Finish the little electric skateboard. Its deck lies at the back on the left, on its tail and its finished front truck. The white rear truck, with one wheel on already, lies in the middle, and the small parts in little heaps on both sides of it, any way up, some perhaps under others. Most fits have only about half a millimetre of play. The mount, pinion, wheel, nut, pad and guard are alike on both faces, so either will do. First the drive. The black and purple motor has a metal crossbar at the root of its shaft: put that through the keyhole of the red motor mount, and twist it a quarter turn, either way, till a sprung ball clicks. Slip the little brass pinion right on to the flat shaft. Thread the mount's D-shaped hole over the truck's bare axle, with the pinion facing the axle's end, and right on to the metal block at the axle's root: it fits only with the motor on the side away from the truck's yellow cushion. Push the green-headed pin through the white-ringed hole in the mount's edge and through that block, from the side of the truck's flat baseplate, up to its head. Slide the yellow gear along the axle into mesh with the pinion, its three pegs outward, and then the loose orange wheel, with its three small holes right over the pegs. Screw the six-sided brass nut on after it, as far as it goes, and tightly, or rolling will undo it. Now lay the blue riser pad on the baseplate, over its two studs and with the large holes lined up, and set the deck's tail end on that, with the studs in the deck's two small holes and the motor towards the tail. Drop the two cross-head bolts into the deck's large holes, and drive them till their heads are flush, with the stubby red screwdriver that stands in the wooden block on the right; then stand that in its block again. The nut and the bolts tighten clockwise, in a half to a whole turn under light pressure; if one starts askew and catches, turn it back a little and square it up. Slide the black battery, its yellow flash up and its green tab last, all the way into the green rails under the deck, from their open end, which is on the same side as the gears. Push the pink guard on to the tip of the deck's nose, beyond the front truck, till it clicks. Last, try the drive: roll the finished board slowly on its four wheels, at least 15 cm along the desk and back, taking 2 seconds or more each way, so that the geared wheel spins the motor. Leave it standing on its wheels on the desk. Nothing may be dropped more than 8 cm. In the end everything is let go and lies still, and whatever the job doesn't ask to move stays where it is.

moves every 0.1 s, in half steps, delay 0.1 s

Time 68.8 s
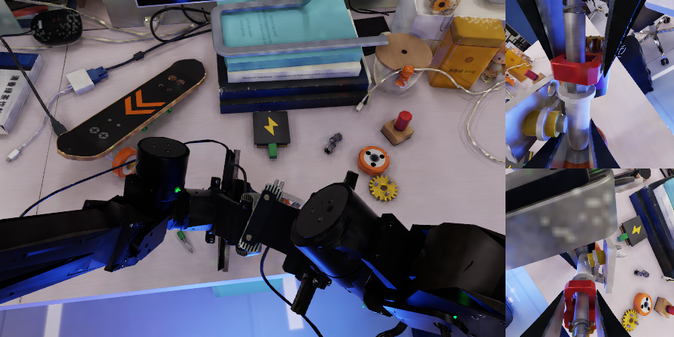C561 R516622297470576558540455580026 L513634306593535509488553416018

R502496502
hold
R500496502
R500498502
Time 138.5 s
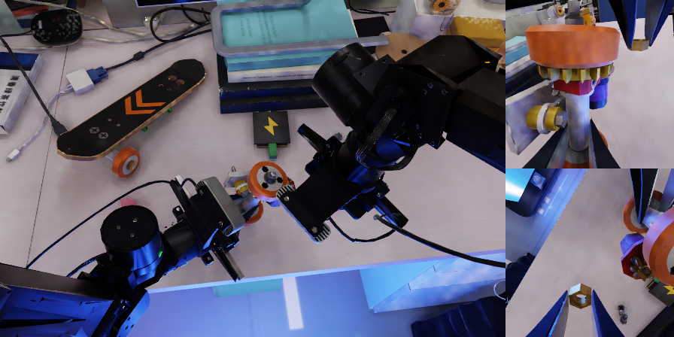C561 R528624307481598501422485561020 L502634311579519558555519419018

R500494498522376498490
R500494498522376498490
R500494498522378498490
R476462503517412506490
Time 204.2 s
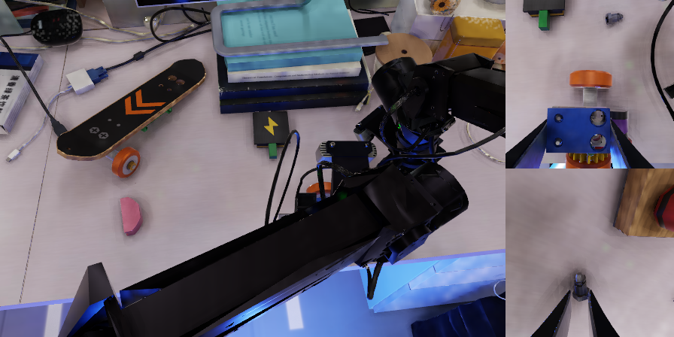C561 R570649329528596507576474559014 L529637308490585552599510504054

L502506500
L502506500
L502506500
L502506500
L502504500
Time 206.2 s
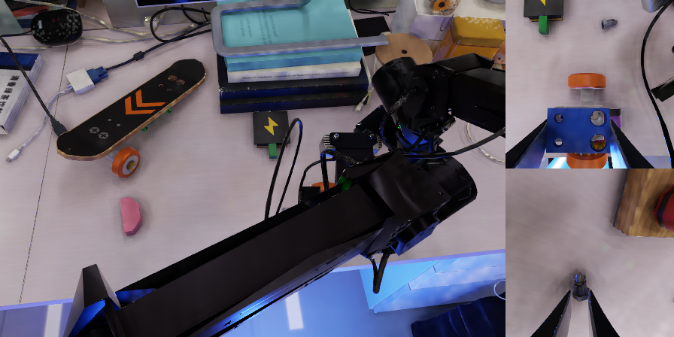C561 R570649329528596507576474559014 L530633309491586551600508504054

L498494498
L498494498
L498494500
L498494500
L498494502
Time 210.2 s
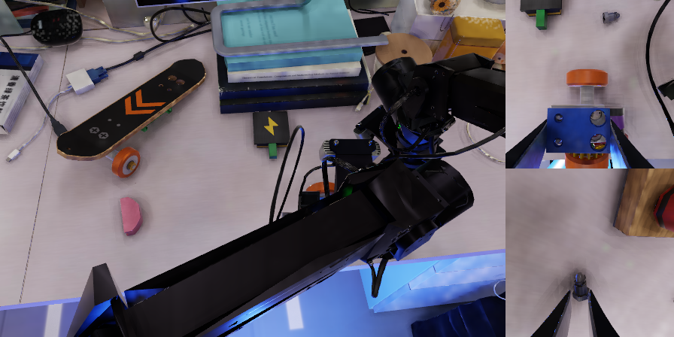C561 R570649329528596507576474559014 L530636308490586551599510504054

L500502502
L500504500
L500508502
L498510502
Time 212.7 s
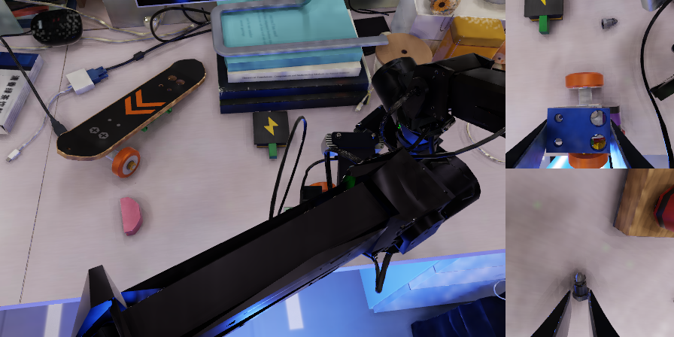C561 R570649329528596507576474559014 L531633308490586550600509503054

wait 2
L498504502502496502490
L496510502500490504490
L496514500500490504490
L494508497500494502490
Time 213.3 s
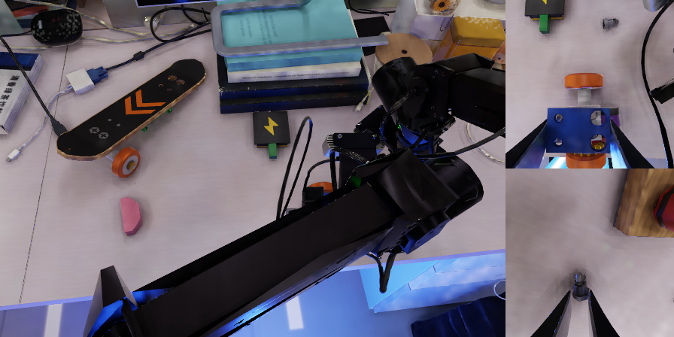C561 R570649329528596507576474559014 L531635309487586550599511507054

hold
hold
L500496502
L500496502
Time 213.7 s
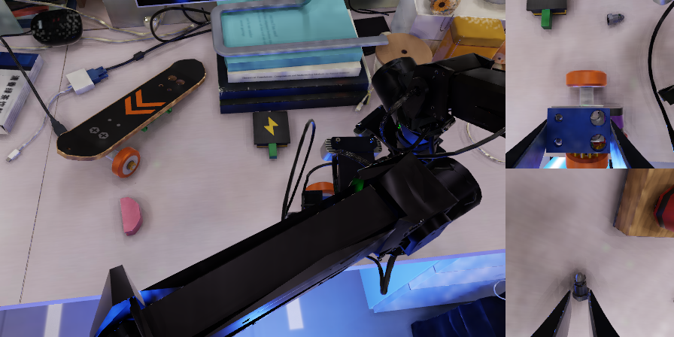C561 R570649329528596507576474559014 L530635308486586550599511508054

L500496502
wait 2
L498500500
L498504500
L498508502
L500508502502500500490
L500504502
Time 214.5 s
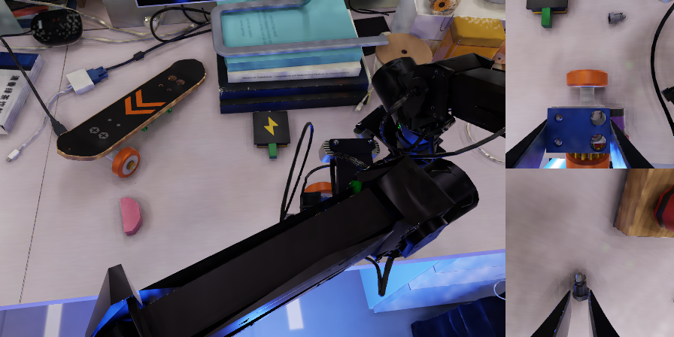C561 R570649329528596507576474559014 L530636308486585550599512508054

hold
L500500500500500498514
L500500500500500500511
L502500500500500500509
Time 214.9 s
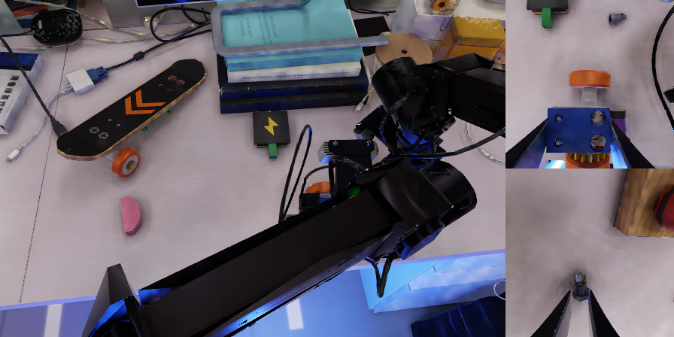C561 R570649329528596507576474559014 L530636308486585551599511508063

hold
L498504500
L498504500
L498504500
L498504500
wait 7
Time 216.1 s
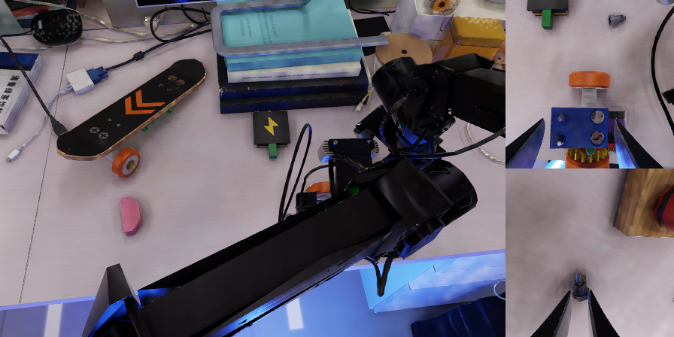C561 R570649329528596507576474559014 L530636309486585551599511508063

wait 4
L498470498
L496440496500504500500
L496442496
R500500500498500498514 L471470509498508498524
R500500500500502500509 L445488522498512498524
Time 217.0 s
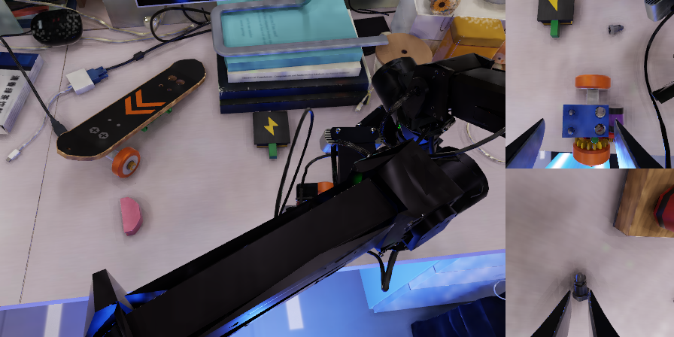C561 R570649329528596507576474560016 L527630308486585550599513506074

R500500500500502500507 L440488536499514492514
R490478501504500498500 L443488542501516490500
R480460502506500497500 L448490537501518492500
R474448501507500495500 L450492533501520492500
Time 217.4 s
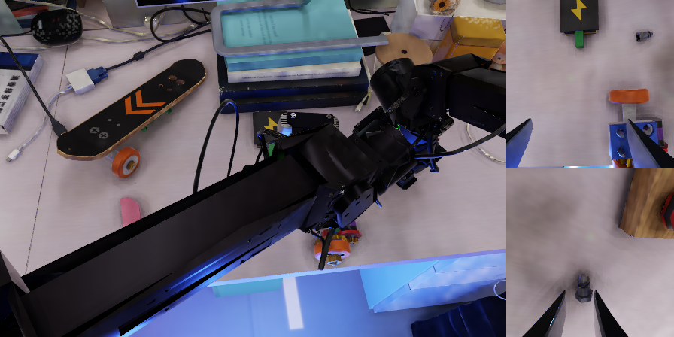C561 R568648329527596507576474559023 L513630315491586549599511499087

R465462506513502493500 L446490535501520492500
R457478508519502492500 L446490537501520492500
R448486513523502490500 L448490537501520492500
R448484517525504491500 L448492535501520494500
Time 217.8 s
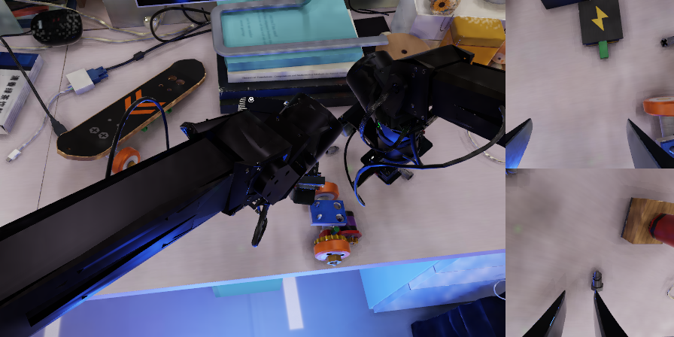C561 R559643330530594516575466557023 L500630321497587549599509489087

R450484519525504491500 L446490537501520494500
R450486519525504491500 L448490537501520492500
R470490515524526499500 L446490537501518492500
R493492509525548509500 L446490535501520492500
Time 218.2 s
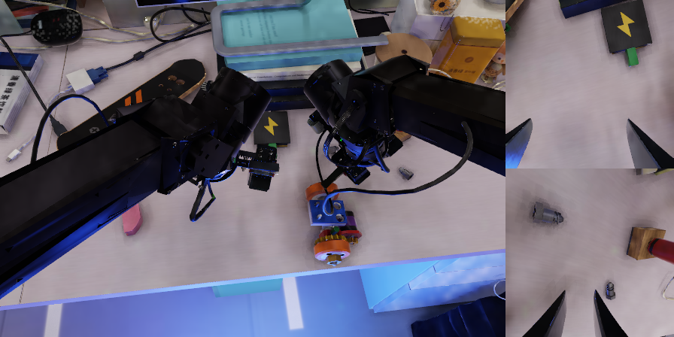C561 R549642332534590527576457549023 L487630327503588547598507480087

R507494507527558515500 L446490535503520494500
R508494505527560515500 L446490535503520494500
R506494505527562515500 L448490535503522494500
R505490507527562515500 L446490537503520492500
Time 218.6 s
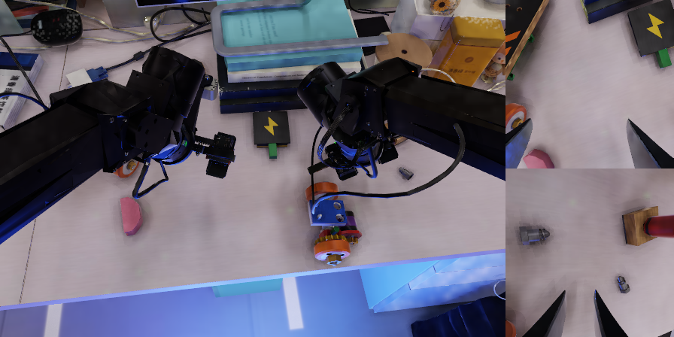C561 R549643332534590527592462512023 L473631333509589545596505471087

R505490507527562515500 L446490537503520492500
R506492505527562515500 L448490537503522492500
R506494503527562515500 L450490537503522494500
R508492503527562515500 L448494535501522494500
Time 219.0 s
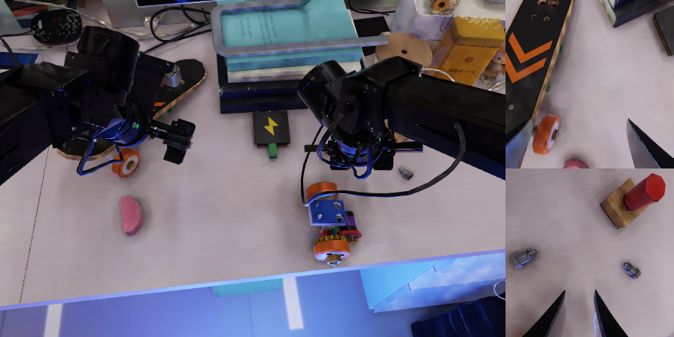C561 R549642332534590527592474471023 L460630340515589544592503462087

R508492505527562515500 L446496535501522494500
R508492505527560515500 L446494535501520494500
R479488510529538507500 L452502535501520494500
R456484516530518497500 L466506533501518494500
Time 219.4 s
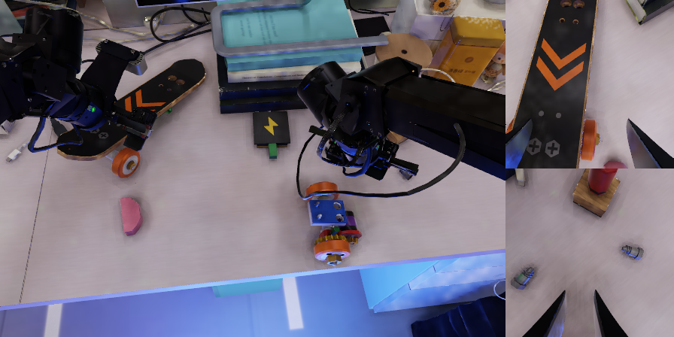C561 R548642333535590528579488439023 L448631346520589541589501454087

R444482518527506493500 L477508528501516494500
R460486518521504492500 L486504523503514494500
R476490518519504490500 L499496514503510494500
R482494518517504490500 L507492507503506494500
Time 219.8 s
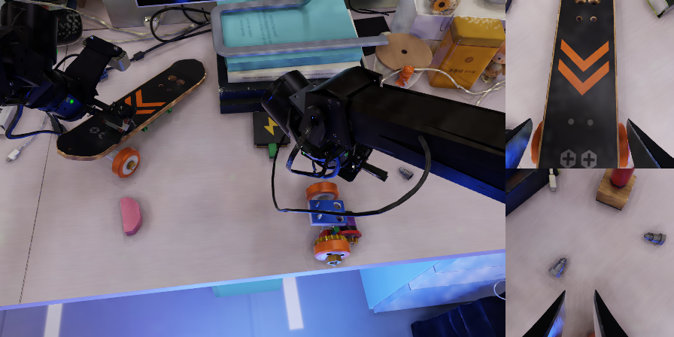C561 R538641335538585538577494437023 L442634350523589539586500449087

R482496516517504492500 L514490505503504494500
R484494514515502494500 L512490505503504494500
R488492515513502495500 L512490505503504494500
R490492515513502495500 L512492503503504494500
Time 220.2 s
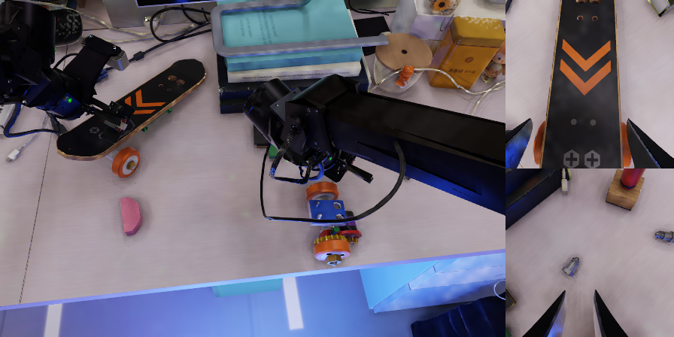C561 R534642336540581543577496436023 L442633350524589539585499448087

R491492513513502493500 L510494503
R489494513511502493500 L506496503
R493492511509500495500 L504496502
R501490508507500495500 L502498502
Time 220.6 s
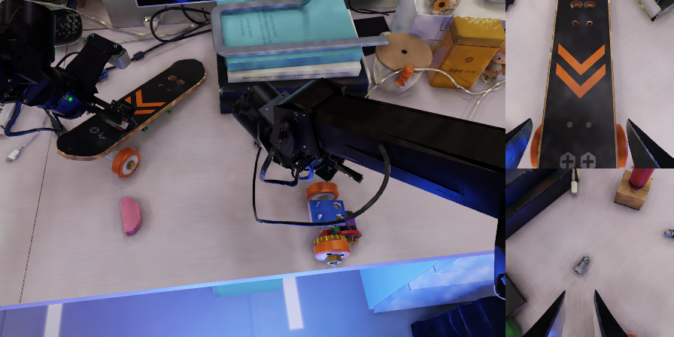C561 R532643338541579545577497436023 L443633350526589539585498447087

R503490506507502495500
R503490506507502495500
R504492504506500497500
R504492504504500496500
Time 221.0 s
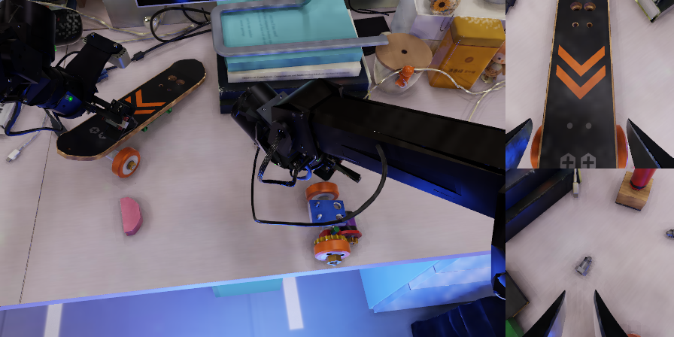C561 R532643338541578546576498435023 L444633350526588539585498447087

R504492504
R502492502
R502496500
hold
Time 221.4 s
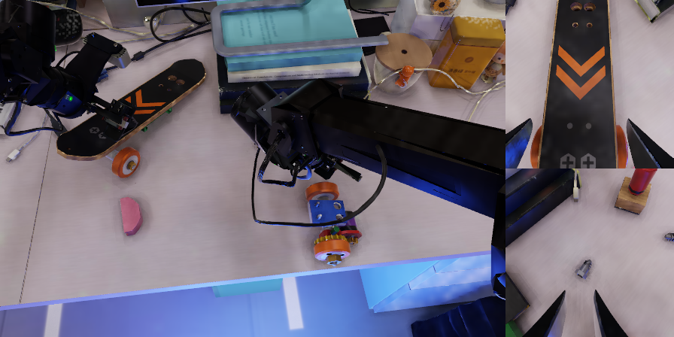C561 R532642339542577547576498435023 L444633350526588539585498447087

hold
R502496502495512508507 L505520511504502500500
R502498504492522515507 L508536519506502501500
R502504502490520515500 L508534515
R504512498488520517500 L507530513
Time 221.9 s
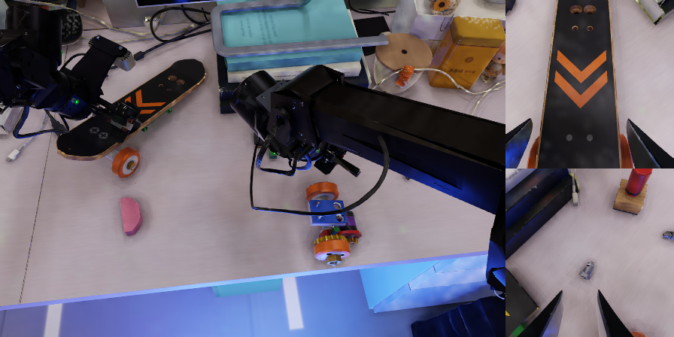C561 R532640340542580542570501429029 L445637352527587541584500446087

R500510498488520517500 L505526513502500502500
R498510500488520517500 L505528513
R498512496491514511500 L501520508
R500510496488520517500 L497514506
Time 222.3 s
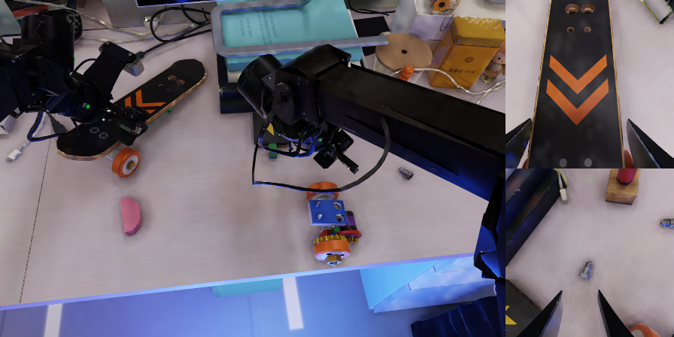C561 R533640341539585534562503421030 L446641354527587541584500445087

R498508502486526523500 L496510504
R500506504483532526500 L496508504
R502508500483534526500 L496506502
R500508496481534526500 L496504502500498502460
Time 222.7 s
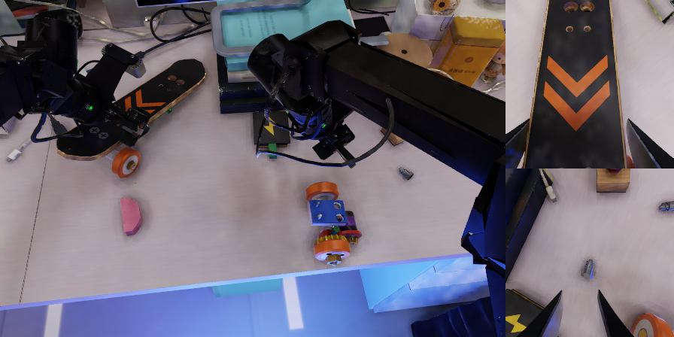C561 R533639343532592522546506411030 L447642355527587541584500445087

R498508498483534526500 L496504502500498502460
R498508498483534528500 L498504500500498500460
R496506500483534528500 L496504500500498502460
R496506498486522519500 L496504500500498502460
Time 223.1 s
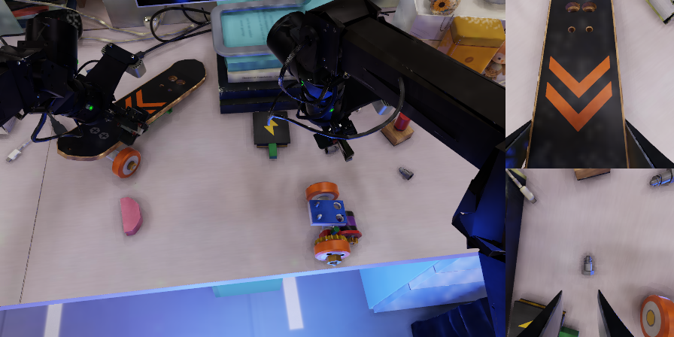C561 R533638344520598510526504404030 L446642355527587542584501445080

R497508494491510509500 L496504500
R493508491494502503500 L496504500
R493508493496502504500 L496504500
R493508493 L496504500
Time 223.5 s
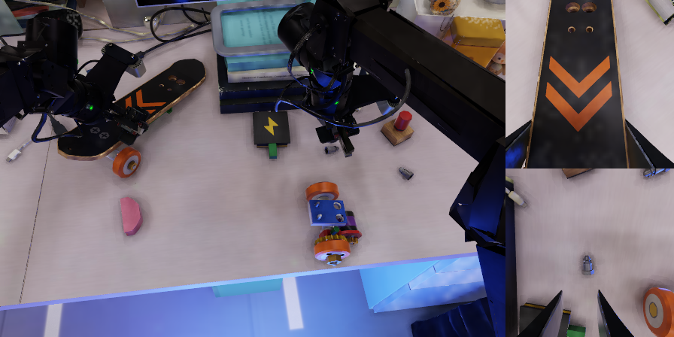C561 R533638344518598507522503402030 L446642355527587542584501446080

R495508493 L498504498
R496508496 L498502498
R498506498 L496502498
L496502498
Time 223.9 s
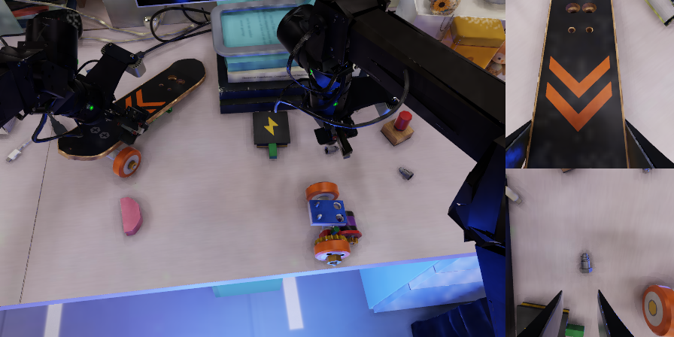C561 R533639344516599505521501402030 L446642355527587542584501446080

L498504498
L498502498
L498502498
L498502498
L490480479
L482458460
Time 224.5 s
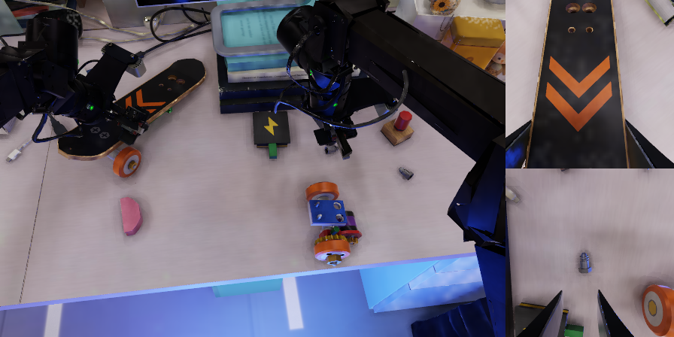C561 R533639343516599505521501402030 L446641354525587542584502446080

L486452460
L490438465503508492490
L489426467509512491490
L495424469511514489490
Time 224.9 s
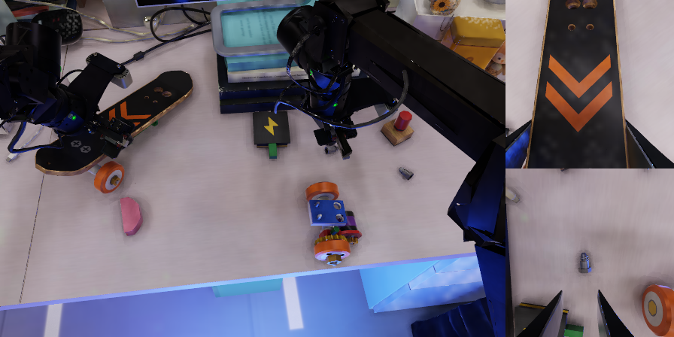C561 R533639343516599505521501402030 L440636344521590537584502446080

L491432469512522485490
L486440460510532483490
L486446460508532485490
L501448456509538487490
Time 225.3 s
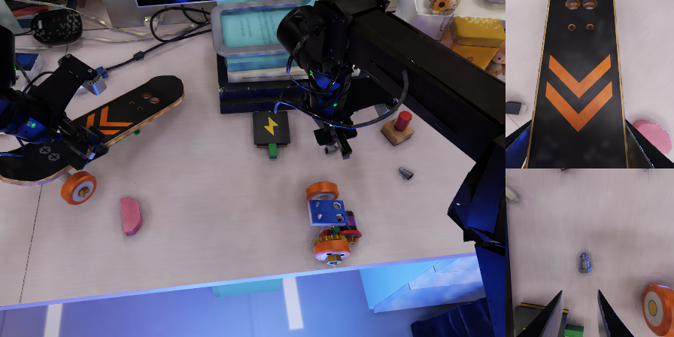C561 R533639343516599505521501402030 L433630335527590534578500437080

L519452450512544485490
L552458447510548481490
L570464451510546481490
L565466471512534481490
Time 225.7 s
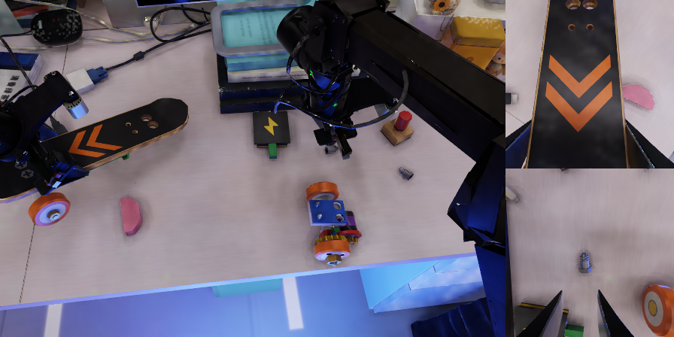C561 R533639343516599505521501402030 L436627324536590526560498420080

L571464475512530481490
L579464476512528483490
L587464473510530481490
L591464475508528481490
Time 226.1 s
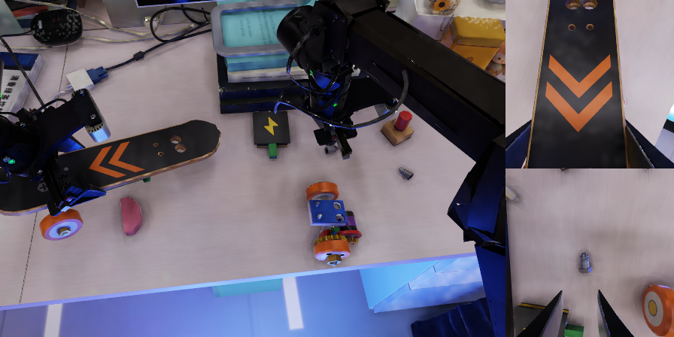C561 R533639343516599505521501402030 L446626317542589520546498411080

L591464477508526481490
L595464476508526481490
L595464480506524481490
L596464484506522481490
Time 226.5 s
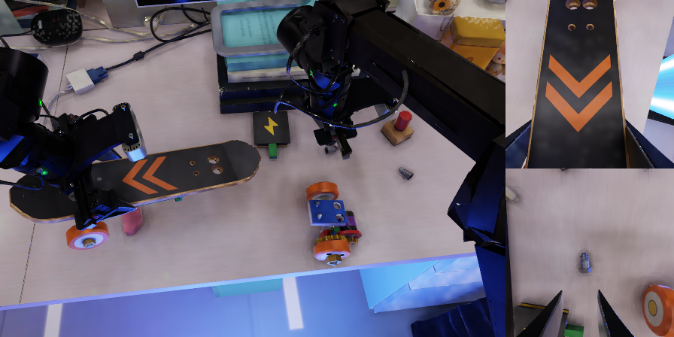C561 R533639343516599505521501402030 L459625312545588514532498405080

L598462486504518480490
L598462490504516480490
L597462494506514481490
L597466494504514482490
